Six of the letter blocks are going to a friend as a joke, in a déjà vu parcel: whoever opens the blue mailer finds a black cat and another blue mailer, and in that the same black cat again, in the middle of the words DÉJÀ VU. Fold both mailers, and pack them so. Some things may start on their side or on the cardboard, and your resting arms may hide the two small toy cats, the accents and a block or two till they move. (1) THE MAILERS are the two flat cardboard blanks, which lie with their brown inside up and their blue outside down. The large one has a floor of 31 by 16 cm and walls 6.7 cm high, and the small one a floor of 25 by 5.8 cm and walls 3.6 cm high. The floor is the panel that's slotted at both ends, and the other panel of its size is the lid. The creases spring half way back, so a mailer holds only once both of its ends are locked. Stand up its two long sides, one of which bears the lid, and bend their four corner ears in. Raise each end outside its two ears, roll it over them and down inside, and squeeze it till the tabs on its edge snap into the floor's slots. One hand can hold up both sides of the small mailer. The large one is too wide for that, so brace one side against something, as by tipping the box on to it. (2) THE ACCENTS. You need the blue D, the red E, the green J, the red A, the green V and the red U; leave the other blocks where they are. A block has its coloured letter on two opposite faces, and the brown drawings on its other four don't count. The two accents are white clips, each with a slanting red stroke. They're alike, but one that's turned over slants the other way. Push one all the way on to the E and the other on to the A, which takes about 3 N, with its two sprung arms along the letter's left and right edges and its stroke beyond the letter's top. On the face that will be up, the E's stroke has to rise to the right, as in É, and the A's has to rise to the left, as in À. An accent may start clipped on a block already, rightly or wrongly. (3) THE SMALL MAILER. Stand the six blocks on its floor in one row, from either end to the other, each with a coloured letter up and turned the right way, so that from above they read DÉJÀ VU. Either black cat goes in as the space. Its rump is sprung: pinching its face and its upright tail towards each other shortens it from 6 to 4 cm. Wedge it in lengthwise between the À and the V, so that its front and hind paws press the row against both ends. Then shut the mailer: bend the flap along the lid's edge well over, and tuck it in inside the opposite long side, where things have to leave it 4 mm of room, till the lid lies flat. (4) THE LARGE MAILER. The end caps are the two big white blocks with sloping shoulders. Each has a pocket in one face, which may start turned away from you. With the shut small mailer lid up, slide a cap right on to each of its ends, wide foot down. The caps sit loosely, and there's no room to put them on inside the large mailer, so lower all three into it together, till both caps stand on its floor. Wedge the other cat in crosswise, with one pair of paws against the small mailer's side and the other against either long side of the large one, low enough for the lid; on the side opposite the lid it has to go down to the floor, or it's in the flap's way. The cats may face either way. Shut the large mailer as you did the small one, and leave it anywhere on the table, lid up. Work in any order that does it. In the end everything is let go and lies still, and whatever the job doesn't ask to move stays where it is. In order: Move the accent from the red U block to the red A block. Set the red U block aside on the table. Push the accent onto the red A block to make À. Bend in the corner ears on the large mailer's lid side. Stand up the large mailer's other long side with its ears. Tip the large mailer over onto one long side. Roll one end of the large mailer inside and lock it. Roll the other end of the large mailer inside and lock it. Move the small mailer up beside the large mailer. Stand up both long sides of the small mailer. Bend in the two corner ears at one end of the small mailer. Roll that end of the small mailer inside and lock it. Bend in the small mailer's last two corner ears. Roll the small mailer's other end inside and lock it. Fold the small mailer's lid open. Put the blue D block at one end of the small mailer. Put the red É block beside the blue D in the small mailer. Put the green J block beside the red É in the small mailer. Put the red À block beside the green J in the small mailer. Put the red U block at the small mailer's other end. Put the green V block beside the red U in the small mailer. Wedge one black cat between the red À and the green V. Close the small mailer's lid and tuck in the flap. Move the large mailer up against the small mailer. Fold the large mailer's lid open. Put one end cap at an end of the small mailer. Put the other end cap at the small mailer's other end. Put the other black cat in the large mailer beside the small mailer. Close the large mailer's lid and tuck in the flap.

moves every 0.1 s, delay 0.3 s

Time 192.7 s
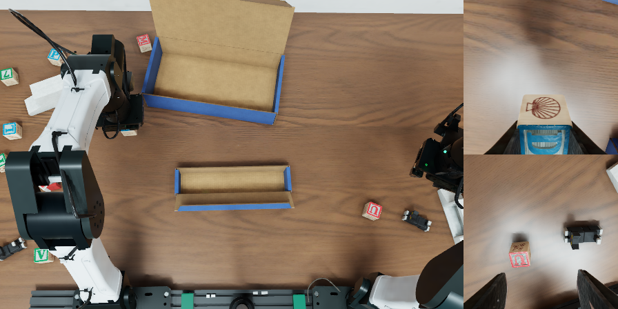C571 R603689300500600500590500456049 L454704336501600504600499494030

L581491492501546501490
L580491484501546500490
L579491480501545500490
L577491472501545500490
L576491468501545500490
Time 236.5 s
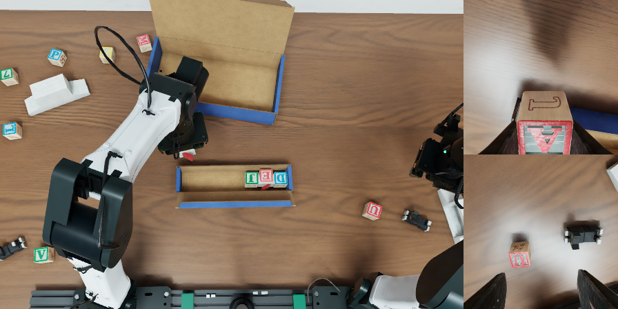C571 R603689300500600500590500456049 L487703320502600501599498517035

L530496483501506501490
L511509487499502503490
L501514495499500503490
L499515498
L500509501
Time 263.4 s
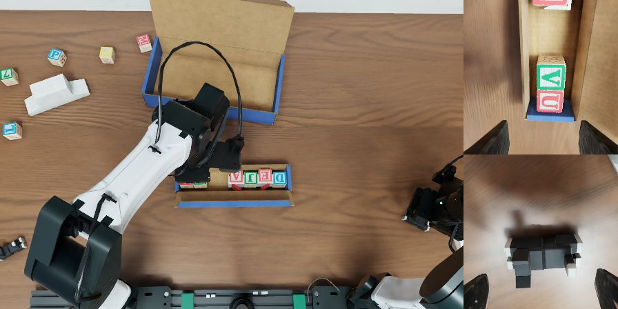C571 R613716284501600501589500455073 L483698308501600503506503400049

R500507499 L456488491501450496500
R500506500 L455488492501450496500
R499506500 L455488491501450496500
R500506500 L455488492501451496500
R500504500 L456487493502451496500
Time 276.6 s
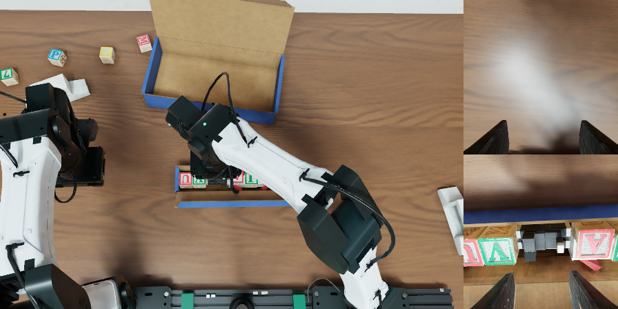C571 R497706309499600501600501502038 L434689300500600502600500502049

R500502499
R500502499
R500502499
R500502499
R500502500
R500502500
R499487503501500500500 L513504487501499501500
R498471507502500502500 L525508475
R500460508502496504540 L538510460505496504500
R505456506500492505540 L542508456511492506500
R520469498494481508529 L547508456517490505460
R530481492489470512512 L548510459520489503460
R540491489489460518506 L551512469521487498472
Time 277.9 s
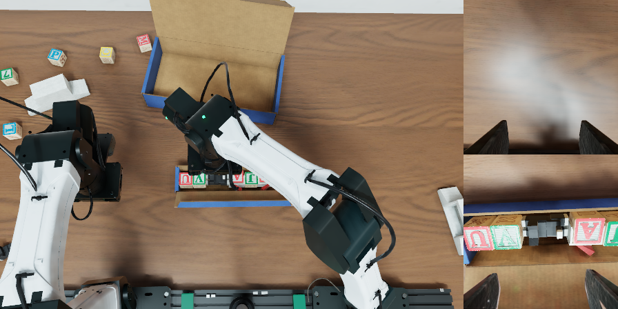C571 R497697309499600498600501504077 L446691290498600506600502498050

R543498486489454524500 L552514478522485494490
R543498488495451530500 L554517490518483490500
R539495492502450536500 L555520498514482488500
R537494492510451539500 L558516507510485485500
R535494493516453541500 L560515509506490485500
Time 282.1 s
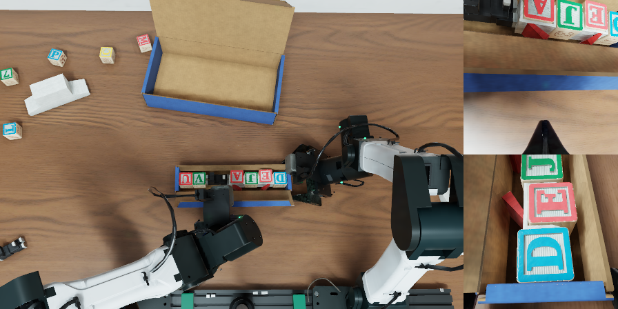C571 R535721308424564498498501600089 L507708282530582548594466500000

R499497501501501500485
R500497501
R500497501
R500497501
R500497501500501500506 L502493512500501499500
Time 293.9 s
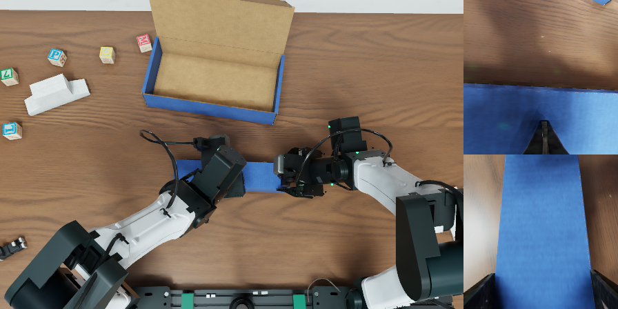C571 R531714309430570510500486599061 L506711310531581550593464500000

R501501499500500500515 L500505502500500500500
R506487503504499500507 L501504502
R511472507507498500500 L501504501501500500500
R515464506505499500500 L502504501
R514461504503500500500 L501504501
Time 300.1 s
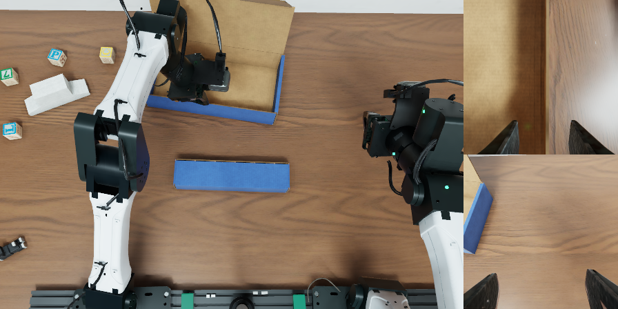C571 R575665326498564577600499503060 L490701352548588494483502401036

L505536493494500502500
L503534495494499502500
L500533496494498502500
L500533495494499502500
L500533493493499502500
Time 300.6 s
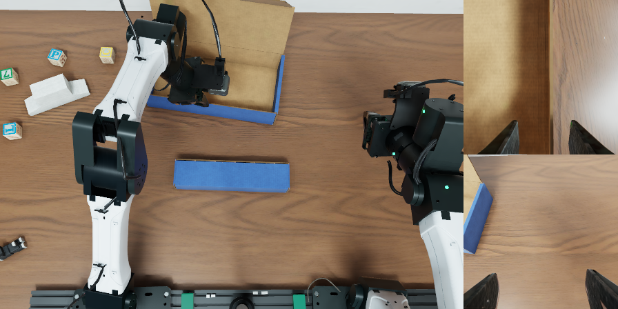C571 R575665326498564577600499503060 L491705353548587497483506402036

L500532492492499502500
L499531491492499502500
L499531491492499502500
L499530491492499502500
L500530492492499502500
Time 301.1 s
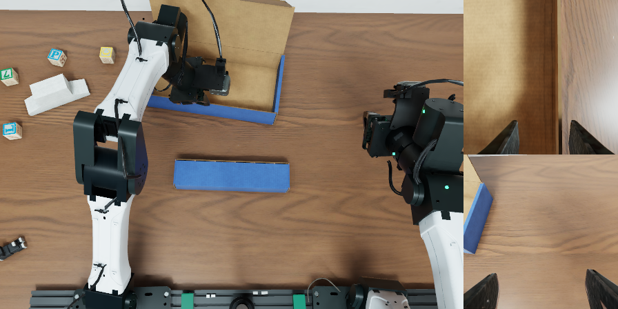C571 R575665326498564577600499503060 L491706354549587498483508402036

L500526493493499502500
L500518495495499502500
L500507497
hold
hold
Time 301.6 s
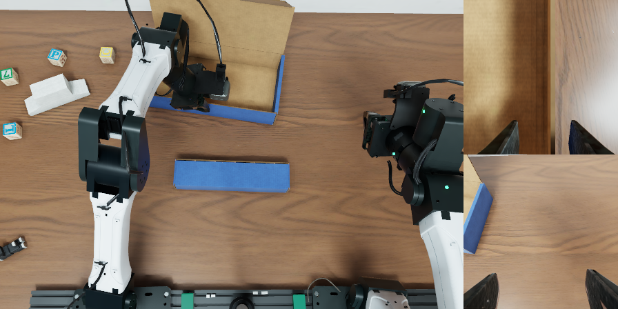C571 R575665326498564577600499503060 L491713352548588493484500401036

hold
hold
hold
hold
L500499501500500500464
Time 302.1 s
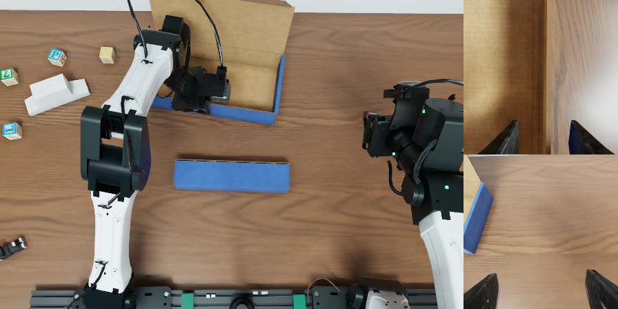C571 R575665326498564577600499503060 L491713352547588492484500401036

L500499501500500500464
R492502507500495491500 L500499501501500500488
R484503514499490483500
R473500521500484472500 L506492491499496500500
R469496525502480464500 L511486481499493500500
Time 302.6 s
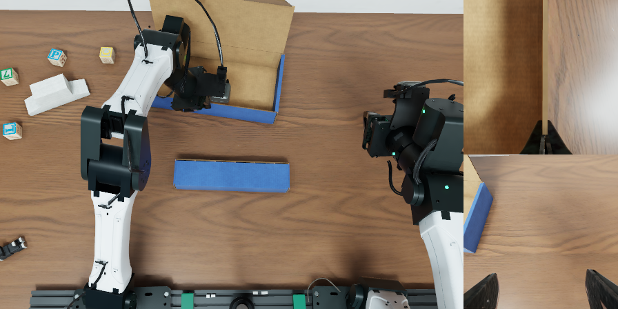C571 R575665327499564577600498503060 L491713352547588492484500401002

R466491528504477461500 L518487471497490500499
R465491528505477459500 L522488465496489500499
R463491529505476459500 L524488465498488500499
R462492528504476459500 L523488467499488500499
R462491529504476459500 L521488469500489500499
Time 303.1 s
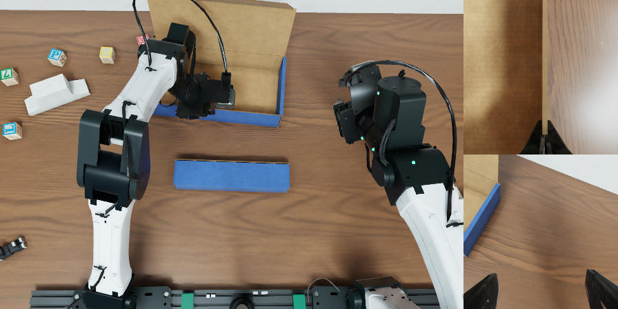C571 R562664337500562578590466527060 L494713346547588494489499401002

R460491529505475460500 L519488473500490500499
R459491528505475460500 L513489483502494499499
R459492527505475460500 L508491493504497499499
R464489525506476462500 L503496499503499499499
R469485523506478464500 L501499499
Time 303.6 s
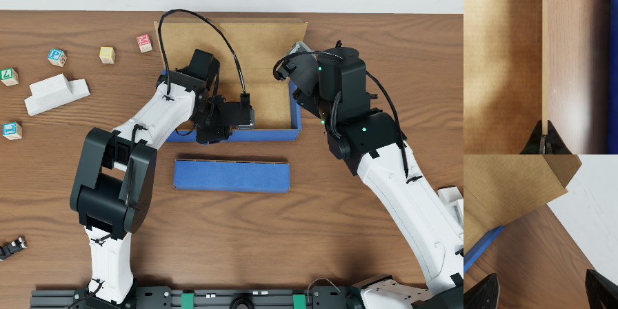C571 R542659352500556583546426550060 L505713332547588499501498400002

R476488517505485474500
R478493512503490483500
R486500505501494491500
R491503501500497495500
R495504499500499497500
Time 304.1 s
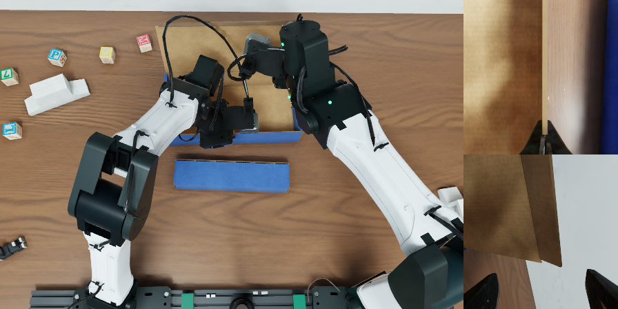C571 R530654361498550587503413550060 L505713332547588501502500400002

R495503499
R495503499
R495504499
R496504499
R497503499
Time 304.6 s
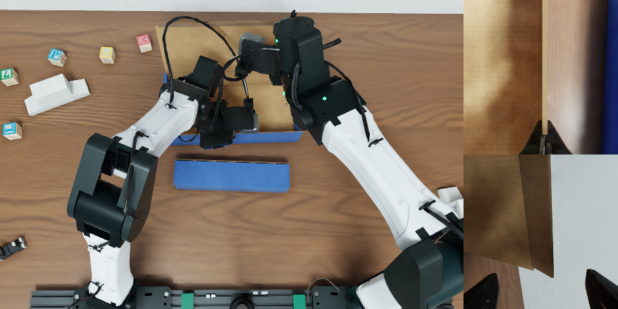C571 R529654362497550587499413550060 L505713332547588502502501400002

hold
hold
hold
hold
hold
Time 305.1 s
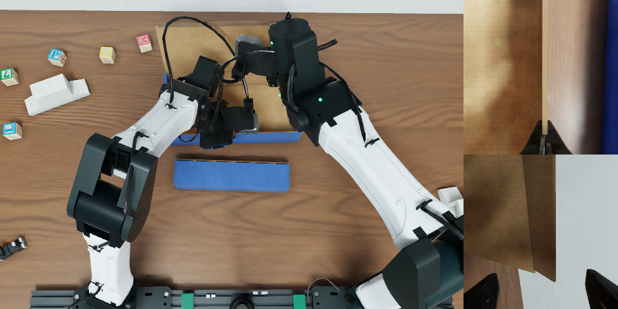C571 R528654362498550587498413550060 L505713332547588502502501400002

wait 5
R503506510
R507511520498500499500
R506516527
R505513531
R504507531
R502504530502499502500
R502501525502499502500
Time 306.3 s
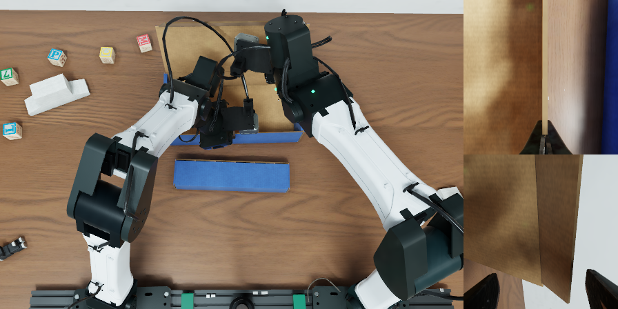C571 R528661368500552585497415552060 L505713332547588502502501400002

R503499520
R500495512502498502500
R497491507503498502500
R498490504502498501500
R499492503
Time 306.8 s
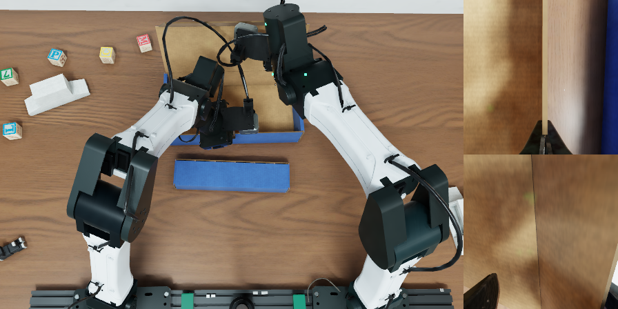C571 R528666377500552586497414552060 L505713332547588502502501400002

R501495500501499501460
R503499497500499501460
R501499495500498501461
R499502491498498500478
R498500491499498501494
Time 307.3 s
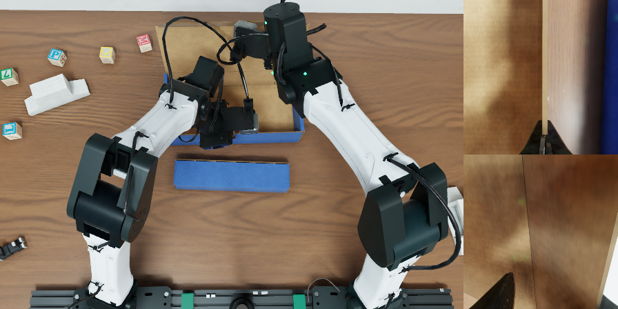C571 R527664378499549587498413549021 L505713332548588502502501400002

R500499491
R501500491
R500501490
R502506509500499500498
R504510527
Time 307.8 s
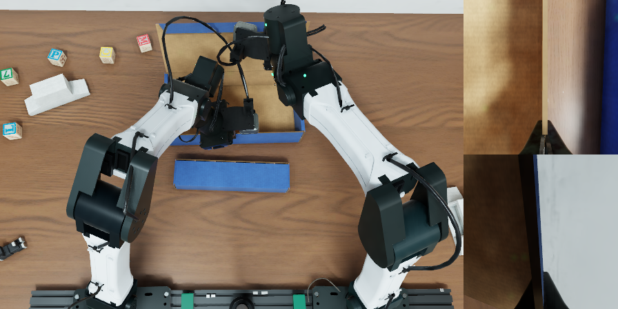C571 R527666377499550587498413550002 L506713331548588502502501400002

R503518546502499500498
R501526556503498500498
R501535554503498500498
R501541551502499499498
R502549545502499499498
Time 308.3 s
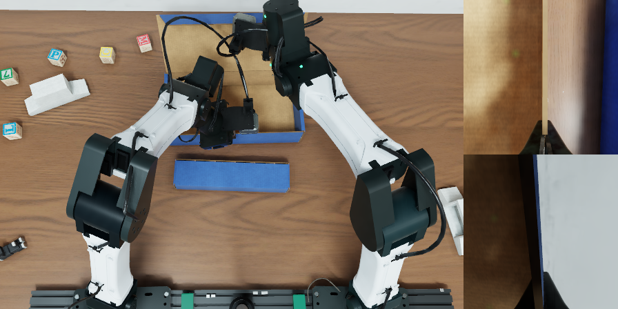C571 R527669389499546589498411546002 L506713332549587502502501400002

R502555540502499499498
R503559531501499499498
R503561525501499499498
R503551518501499500498
R503540514501499500498
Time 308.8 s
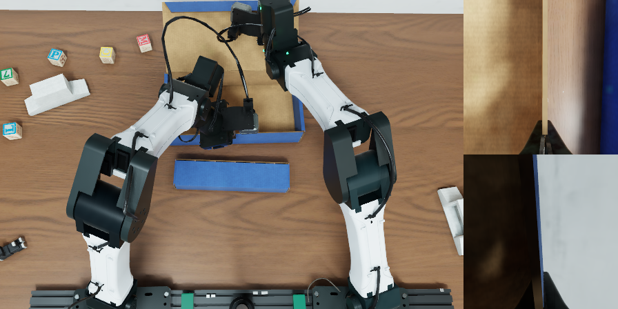C571 R527687408499539592498408539002 L506713331548587502502501400002

R501521508501499500498
R502518506501500499498
R506495503500501501498
R508471501
R505457495497501502498 L501500499500503501499
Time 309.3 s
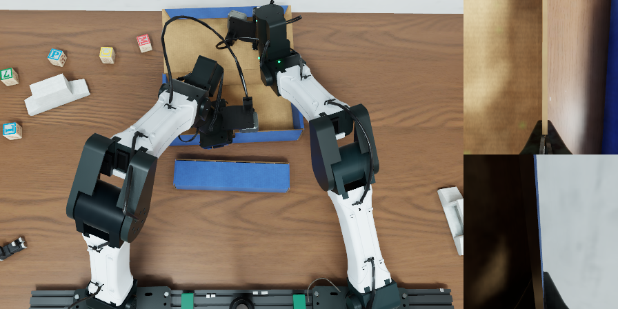C571 R524696412496535594498406535002 L505713332548588503504501400002

R501444488496500502498
R499438486497500502498 L502500502
R497436487500499502498 L502500505
R500456492500499501540 L501500505
R502477495499499500540 L501500505
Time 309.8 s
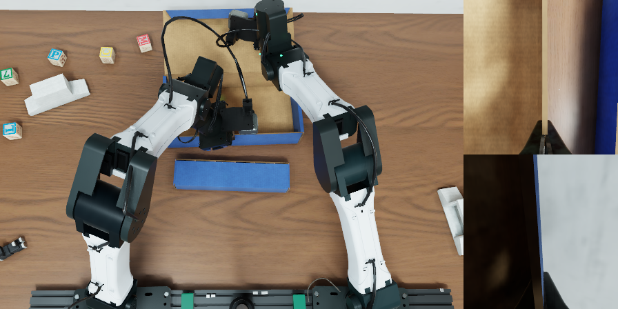C571 R526693409498545589498411545002 L505713330548588500502498400002

R501484497500499500540 L500501504
R500483498501499500519 L498502504
R500479485500499500510 L498502504
R501476471 L498502503
R501469458 L497502503
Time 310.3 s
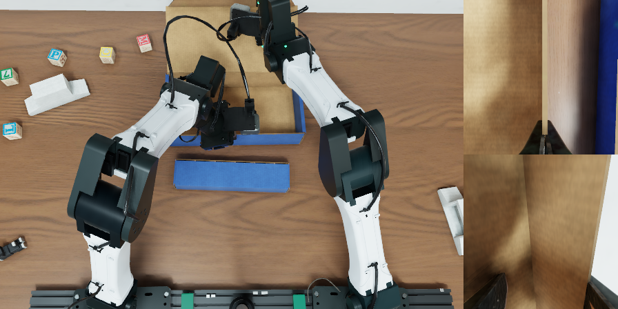C571 R526688407498548588497412548058 L506713331548588500501500400002

R500463453 L497501503
R499467460 L497501503500498500525
R498474468 L497501503500498500525
R499483483 L500486506502498499515
R500485493501500502500 L503472508503499499500
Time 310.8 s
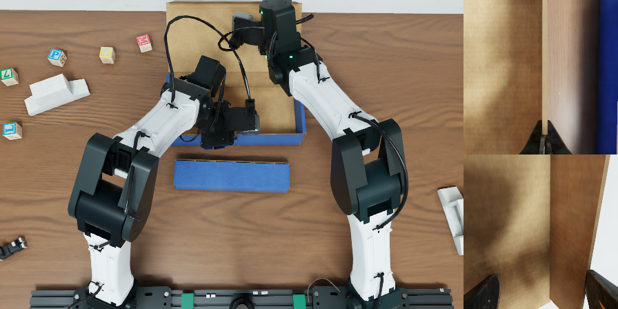C571 R527680394498548588496412548059 L506713331548588500500500400010

R501486496 L502462504
R501486497 L499457498501499499500
R501486497 L496461492499499500500
R501486496 L496461491499499499500
R501486497 L498469495
